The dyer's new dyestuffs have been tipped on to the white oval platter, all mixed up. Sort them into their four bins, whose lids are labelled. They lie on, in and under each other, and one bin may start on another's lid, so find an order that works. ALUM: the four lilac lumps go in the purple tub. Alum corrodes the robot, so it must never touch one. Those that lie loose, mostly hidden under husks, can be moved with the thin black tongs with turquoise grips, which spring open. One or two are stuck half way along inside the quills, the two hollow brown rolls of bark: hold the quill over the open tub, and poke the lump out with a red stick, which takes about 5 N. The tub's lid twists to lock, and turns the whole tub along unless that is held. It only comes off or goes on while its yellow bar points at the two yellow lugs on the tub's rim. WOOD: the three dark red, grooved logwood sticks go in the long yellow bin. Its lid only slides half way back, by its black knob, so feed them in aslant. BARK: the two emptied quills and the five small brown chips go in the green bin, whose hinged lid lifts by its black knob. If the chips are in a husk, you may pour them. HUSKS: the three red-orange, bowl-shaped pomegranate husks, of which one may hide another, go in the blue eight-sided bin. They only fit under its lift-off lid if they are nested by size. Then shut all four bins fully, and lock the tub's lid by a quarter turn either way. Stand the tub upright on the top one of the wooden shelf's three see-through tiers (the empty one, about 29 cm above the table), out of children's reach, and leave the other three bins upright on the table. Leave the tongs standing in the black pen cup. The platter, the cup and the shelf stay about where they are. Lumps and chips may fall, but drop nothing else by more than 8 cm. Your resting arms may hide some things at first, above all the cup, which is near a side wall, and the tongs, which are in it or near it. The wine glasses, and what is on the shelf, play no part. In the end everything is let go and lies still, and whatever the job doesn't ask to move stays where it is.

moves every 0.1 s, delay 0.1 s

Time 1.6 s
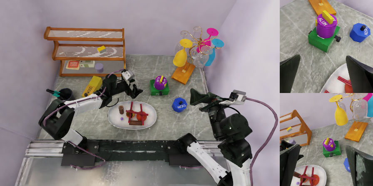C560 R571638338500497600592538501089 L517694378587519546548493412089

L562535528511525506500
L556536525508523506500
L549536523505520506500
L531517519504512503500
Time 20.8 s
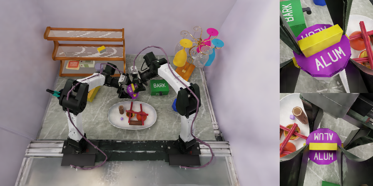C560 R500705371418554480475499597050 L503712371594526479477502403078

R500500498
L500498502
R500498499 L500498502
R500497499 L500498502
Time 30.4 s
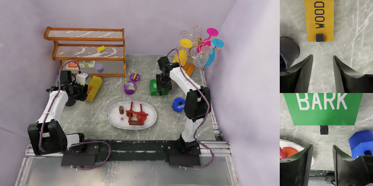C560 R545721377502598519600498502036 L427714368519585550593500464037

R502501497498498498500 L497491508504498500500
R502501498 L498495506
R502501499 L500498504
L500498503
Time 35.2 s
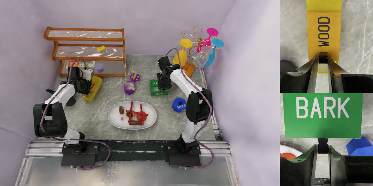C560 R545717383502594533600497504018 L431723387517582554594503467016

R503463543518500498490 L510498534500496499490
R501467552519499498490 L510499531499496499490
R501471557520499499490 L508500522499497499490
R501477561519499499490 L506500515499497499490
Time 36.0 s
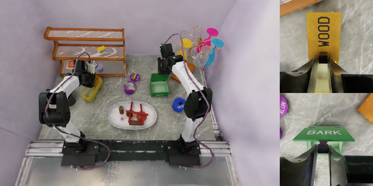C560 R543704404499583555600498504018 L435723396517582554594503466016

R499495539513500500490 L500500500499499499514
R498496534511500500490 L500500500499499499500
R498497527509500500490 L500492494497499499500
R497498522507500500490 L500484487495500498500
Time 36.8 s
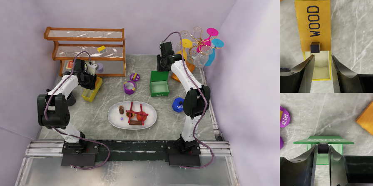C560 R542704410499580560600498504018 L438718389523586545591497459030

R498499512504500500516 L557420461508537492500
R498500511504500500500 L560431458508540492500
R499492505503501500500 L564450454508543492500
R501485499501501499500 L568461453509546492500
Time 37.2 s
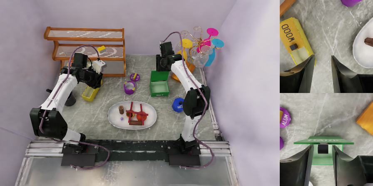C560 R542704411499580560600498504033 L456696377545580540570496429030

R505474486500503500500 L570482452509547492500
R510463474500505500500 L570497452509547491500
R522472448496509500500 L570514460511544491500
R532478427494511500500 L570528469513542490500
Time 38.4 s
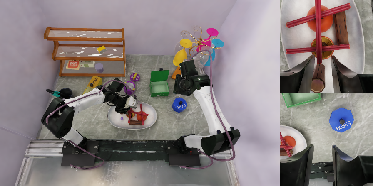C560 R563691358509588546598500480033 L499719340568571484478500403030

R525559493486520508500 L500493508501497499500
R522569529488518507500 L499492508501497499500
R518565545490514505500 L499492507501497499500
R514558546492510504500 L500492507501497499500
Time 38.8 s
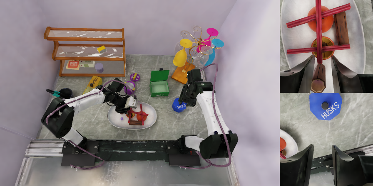C560 R573706352514595528591499459033 L499719340568571485478501403030

R508533527496505502500 L500492507501497499500
R504512513499502500500 L500492507501497499500
R500502505 L500492507501497499500
R500500502 L500492506501497499500
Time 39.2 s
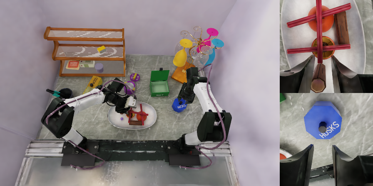C560 R576717360514597521589497454033 L499719340568571485478501402030

R500500502 L501492506
R500500502 L501493505
R500500502 L501494504
R500500503 L500497501
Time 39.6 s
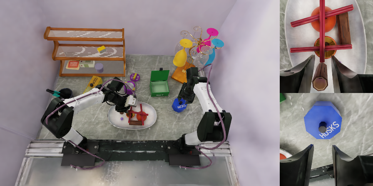C560 R576717360514597521589497454033 L499718342569571487480501402030

R500500502
R500500502
hold
hold
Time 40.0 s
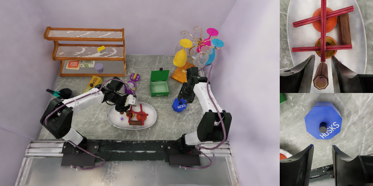C560 R576716360514597521589497454033 L499717342570571487481502402030

hold
hold
hold
hold
hold
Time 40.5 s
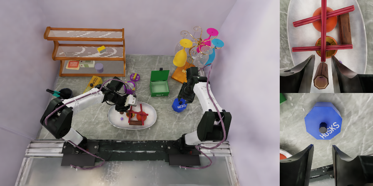C560 R576717361514597521589497454033 L499717342570571488481502402030

hold
R501509506502500500500 L507510502501499500500
R501518512504500500500 L514520504502498500500
R502531513503501500500 L517529502
R502541510 L517538498500498501500
R503539504499500500500 L512539495497499503500
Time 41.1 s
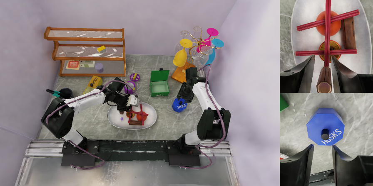C560 R576721363514596523589498454033 L502720343570570490482505402030

R504532501499500500500 L509532495497499502500
R503517499 L506519498498500500500
R502508498 L503511498499501499500
R501504496 L501509498
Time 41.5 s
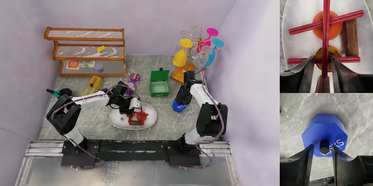C560 R577729364515597522589497454033 L505726342570571490482503402030

R501503495 L501509497
R501504494 L501509496
R501503494 L501509496
R501504494 L501509496
R501504494 L501509496
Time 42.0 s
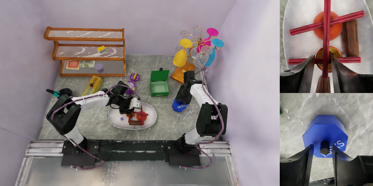C560 R577730364515596522589497454033 L505725342570571490482503402030

R501503495 L501509495
R501500498 L500508495
L499506496
L500502497
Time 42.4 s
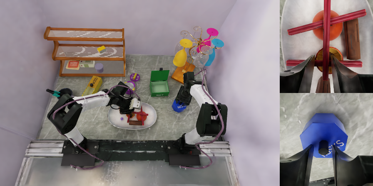C560 R577731363515597521588497454033 L505727342570571489482503402030

L500501498
L500500498
hold
hold
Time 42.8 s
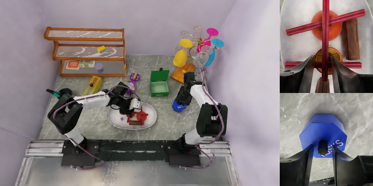C560 R577731363515597521588497453033 L505728342570571489482502402030

hold
hold
R500499500499500500466 L499500499500500500470
R500499500499500500466 L499500499500500500470
R500499500499500500479 L499500500500500500481
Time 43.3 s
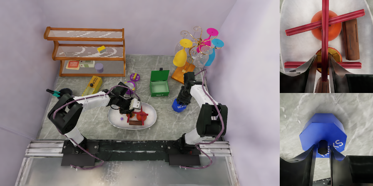C560 R577730363515597521589497454018 L505728342570570488481502402011

R500500500499500500483 L499500500500500500490
R500500500499500500483 L499501499499500501490
R500500499499500500483 L498501497499500501490
R500497497 L496493495497500503490
R500494496497500500490 L493486493496499504490
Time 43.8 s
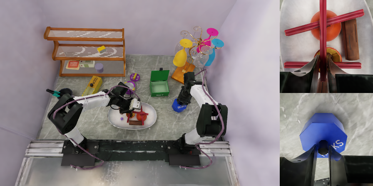C560 R577730363515597521589497454018 L505728342570570488481502402011

R500485491496500500490 L481471491494495508490
R499477487494500500490 L472456491494491510490
R503461479494502500490 L459435492495486511490
R507446472493504500490 L450422494497482512490
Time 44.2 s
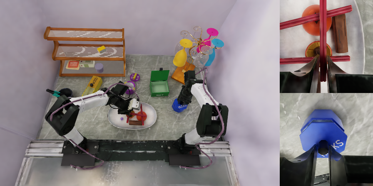C560 R577725361515597517589495454018 L500720337565574484483494402011

R511431467495506500490 L442418493497479513490
R512425464495506501490 L439421489495479514490
R510426462494506501490 L437426485494478516490
R508428461493504501490 L435430483493477517490
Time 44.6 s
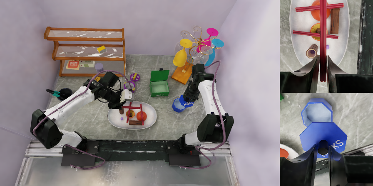C560 R581705358516597519586496449018 L489697338563577495498495400011

R514437475495507501490 L431434484493473518490
R522443488498509501490 L427437486493470518490
R533479509502513501490 L422446496498462517490
R539514526504513501490 L420453504502457516490
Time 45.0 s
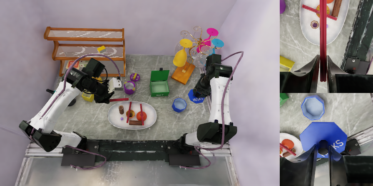C560 R587682355519596522581498441018 L473676339554584506522493403011

R536554532503512501490 L416474511502453517490
R534574541505510500490 L414487516503452517490
R528581542507507499490 L419519529498456517490
R526579542508506499490 L427542541494461517490
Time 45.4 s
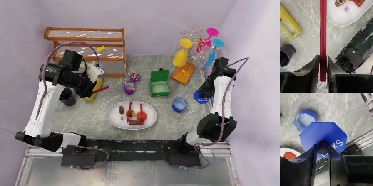C560 R598696359521596517572496431018 L450669345536589527561499421011

R525575541509506498490 L438562545493469515490
R524573539509506498490 L446569550495474513490
R522574533507506499490 L450569546498477511490
R519574528505506499490 L452566543501478511490
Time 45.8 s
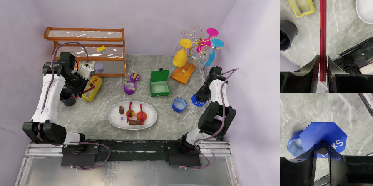C560 R604720365522596516568496427018 L433690356518596520581498442011

R512562519503505500490 L459562535500482510490
R505550511502503501490 L466559527499485509490
R499532506501502501490 L477543517500490507490
R496522503501501501490 L485529508501493505490
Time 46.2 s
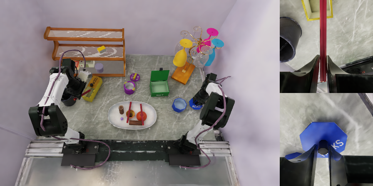C560 R607738368521597513567495426018 L424712362510598515589498454011

R496511503 L493509505503497503490
R495504502 L498496503503499502490
R495503502 L498491503503499502490
R496503502 L498491503503499502490
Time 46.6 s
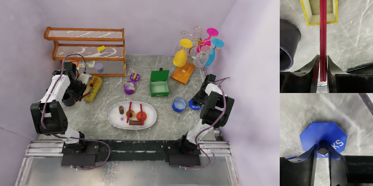C560 R607740368522597514567496426018 L423717363510599514589498455011

R496503502 L497491503503499502490
R496503501 L497491503503499502490
R496503502 L497491503503498502490
R496503501 L497491503503499502490
R496503501 L497492503503499502490
R497503501 L497492503502499502490
R497503501 L497493503502499502490
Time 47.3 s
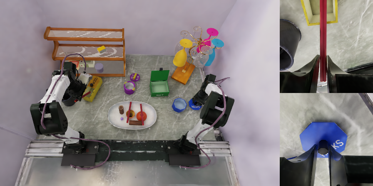C560 R607740369521597514566496425018 L423716363510598515589498455011

R498503501 L497496502
R499502501 L497499500
L498500499
hold
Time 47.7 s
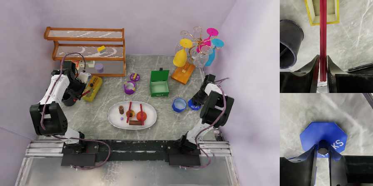C560 R607741369521597513566496425018 L422715364508598517589500455011

hold
hold
hold
hold
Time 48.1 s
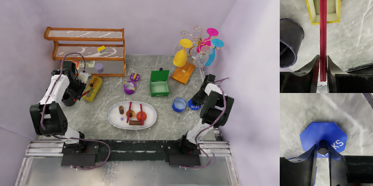C560 R607741369521597514566497425018 L422715364508598516590501456011

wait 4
R500500499500499499517 L501504505501500500490
R500500499500499499517 L502507510502499500490
R499500498500499500516 L505513515503499499490
R499500496499500500500 L508520519503499499490
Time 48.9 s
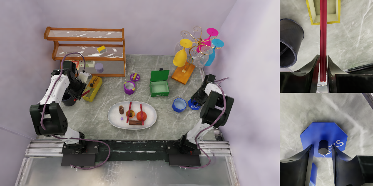C560 R607741369521597514566497425033 L422715364508598517590501456011

R497491493498500501500 L510526520
R496482490 L510530519501500498490
R495472491 L510530518501500497490
R496461496500500499500 L510528517502500497490
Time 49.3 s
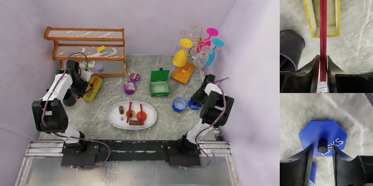C560 R606741368520597512566496425033 L425719370508598521590502456011

R499464502503500498500 L512525519504500495490
R500474503504500498500 L515524519505501494490
R501490498 L516523520505501493490
R501500495499501500500 L516522520505501493490
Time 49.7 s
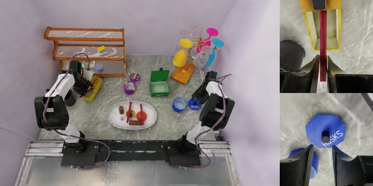C560 R606733369521597515567497425033 L427723375510596525590502456011

R501500495 L516522519505501493490
R500500495 L515521518505501493490
R500500495 L514520518506501493490
R500500495 L514519519507501493490
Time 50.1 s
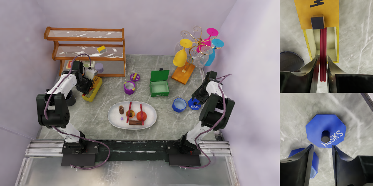C560 R606733369521597515567497425033 L430726381513594531590501456011

R500500495 L513518520509501493490
R500499495 L513516521510501492490
R500499495 L511513520512501492490
R500499496 L509511520513501492490
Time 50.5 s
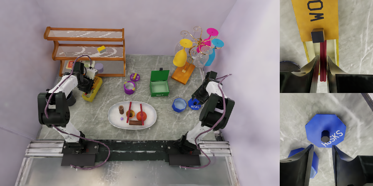C560 R606733369521597515567497425033 L432728384516592537590501457011

R500498497 L507511516512502493490
R500498498 L505510512511502494490
R500497499 L502509506507501496490
R501497499 L499508502504501499490
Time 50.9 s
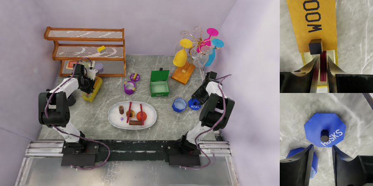C560 R605734368520597514567497426033 L433731387520588543590501456011

R501497500 L499504502
R501498500 L500503501
L500503501
L500503501
